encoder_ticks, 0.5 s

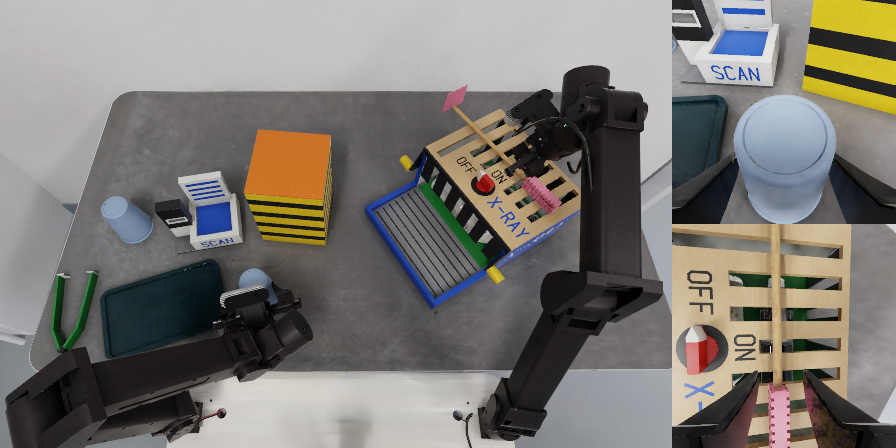R joints -7 118 134 -84 -3 -40, 458 -356 240, 34 2 -94, 51 -84 17, 36. L joints -59 77 27 -17 -55 -63, 237 176 70, 79 24 -57, 28 -96 0, 68. Camera 2 8 893, 43 1 -90, 2 -100 0
1970,3393,3577,1096,2009,1593,36,1373,2925,2360,1851,1425,1335,68

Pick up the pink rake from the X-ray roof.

1970,3393,3577,1096,2009,1593,36,1372,2866,2414,1745,1435,1338,62
